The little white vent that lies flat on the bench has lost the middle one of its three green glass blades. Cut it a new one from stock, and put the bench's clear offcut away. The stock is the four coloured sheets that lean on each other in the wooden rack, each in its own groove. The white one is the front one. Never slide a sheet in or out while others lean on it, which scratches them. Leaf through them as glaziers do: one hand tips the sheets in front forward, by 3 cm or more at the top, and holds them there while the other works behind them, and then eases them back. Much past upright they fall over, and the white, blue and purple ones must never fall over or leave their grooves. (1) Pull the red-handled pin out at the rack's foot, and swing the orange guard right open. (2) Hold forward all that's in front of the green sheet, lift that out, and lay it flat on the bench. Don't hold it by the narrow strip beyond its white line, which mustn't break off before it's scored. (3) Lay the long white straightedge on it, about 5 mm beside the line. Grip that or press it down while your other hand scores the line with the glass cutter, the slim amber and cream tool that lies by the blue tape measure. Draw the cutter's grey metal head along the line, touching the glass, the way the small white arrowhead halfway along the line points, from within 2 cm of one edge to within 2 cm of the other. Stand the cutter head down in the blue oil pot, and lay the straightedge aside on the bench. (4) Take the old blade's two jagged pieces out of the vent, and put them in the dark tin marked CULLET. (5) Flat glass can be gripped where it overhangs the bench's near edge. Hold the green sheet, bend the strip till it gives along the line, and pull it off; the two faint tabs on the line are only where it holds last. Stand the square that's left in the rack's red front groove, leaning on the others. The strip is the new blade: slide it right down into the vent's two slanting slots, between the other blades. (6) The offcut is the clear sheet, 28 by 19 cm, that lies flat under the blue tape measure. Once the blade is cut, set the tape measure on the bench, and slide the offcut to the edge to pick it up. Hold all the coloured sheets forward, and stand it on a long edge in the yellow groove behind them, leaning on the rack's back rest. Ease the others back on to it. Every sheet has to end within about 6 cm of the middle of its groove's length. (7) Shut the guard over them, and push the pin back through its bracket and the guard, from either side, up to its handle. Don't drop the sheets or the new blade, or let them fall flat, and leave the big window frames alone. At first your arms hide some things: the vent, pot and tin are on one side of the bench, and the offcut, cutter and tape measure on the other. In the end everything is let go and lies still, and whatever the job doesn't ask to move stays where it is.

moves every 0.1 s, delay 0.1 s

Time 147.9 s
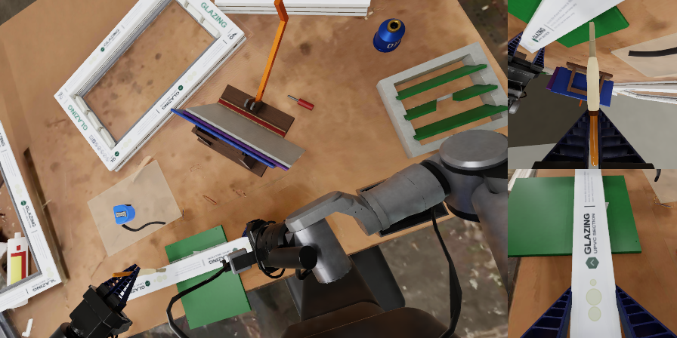C577 R459669209434571475463499593053e563611252 L399638202545551573411528535011e395546139

R501500496 L495503494501482496490
R501500497 L495503494501482495490
R501500497 L495503494501482495490
R501500497 L495503495502482495490
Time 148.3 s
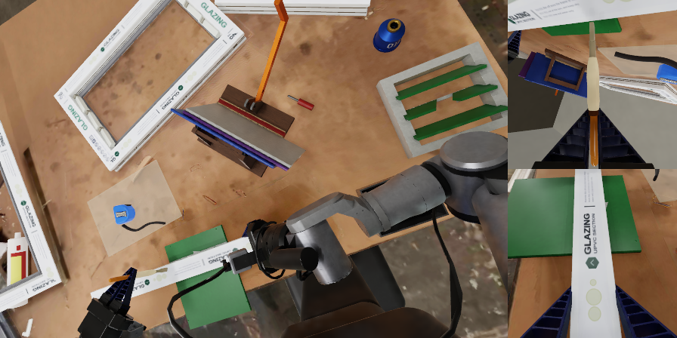C577 R459669209434571475464500593053e563611252 L396639200526547584406532511011e395545138

R501500497 L496503495502482495490
R501500497 L496503495502482495490
R501500497 L497502496502483496490
R501500497 L498502496502485496490
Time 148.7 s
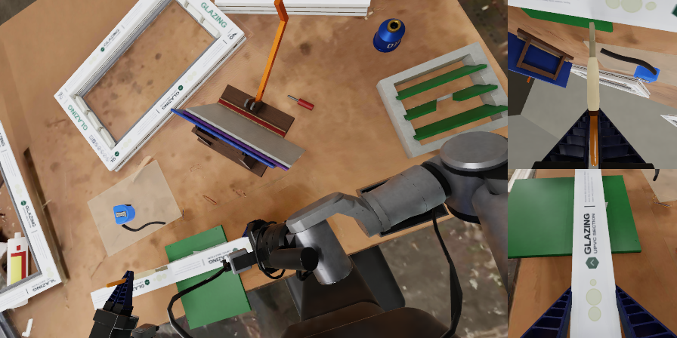C577 R459669209434571475464500593053e563611252 L393640198505544590408537487011e396547137

R501500497 L499501497502489496490
R501500498 L497501497502489497490
R500500498 L496501498502487497490
R500500498 L498502498502488496490
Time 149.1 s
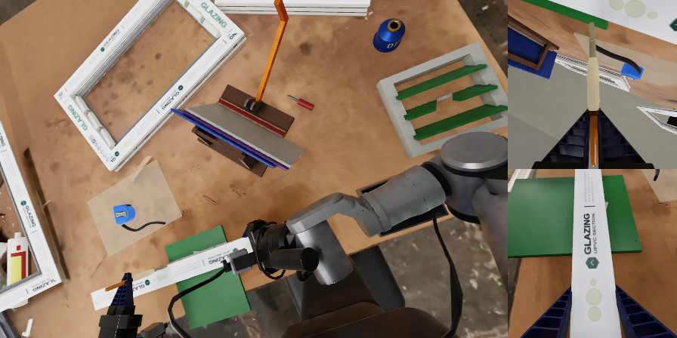C577 R459669208434571475464500593053e563611252 L391641197490542590414541471011e395549135

R500500498 L500501499501494498490
R500500498
R500500498
hold
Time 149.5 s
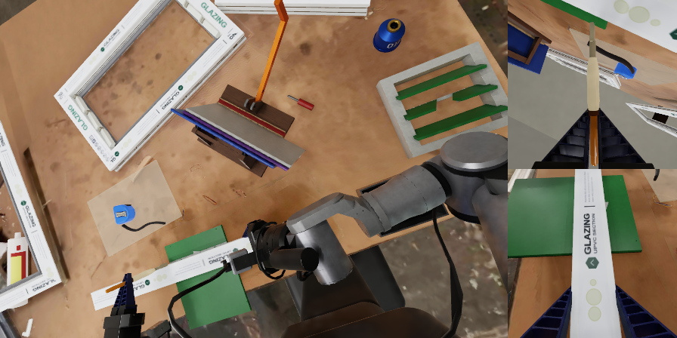C577 R459669208434571475464500593053e563612252 L391641196484541590417544465011e395550135

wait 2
R501500498
R501500497
R501500496
R501500496
R501500497
hold
